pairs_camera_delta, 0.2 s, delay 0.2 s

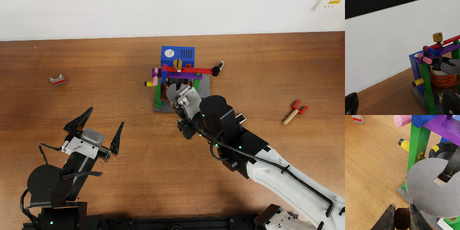R 16 -20 644, -58 -39 71, 74 -62 25, 15. L -165 11 544, 38 -85 36, 89 44 9, 82. Camera 787, 1 -37 -93

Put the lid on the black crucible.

R: position x=-4 y=-13 z=-4 rotation rx=+0.6 ry=-0.6 rz=-0.1 grip=-15 | L: position x=+0 y=+0 z=+0 rotation rx=+0.1 ry=+0.0 rz=-0.1 grip=+1
